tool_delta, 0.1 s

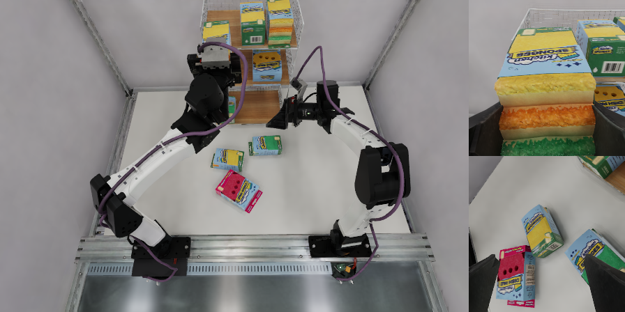R 113 733 553, -89 31 32, 45 60 66, 86. L -63 464 561, -2 -20 98, 100 -1 2, 70. Camera 939, -3 87 49, 100 4 0

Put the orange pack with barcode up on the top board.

R469525508516494471501 L496504500499499503460
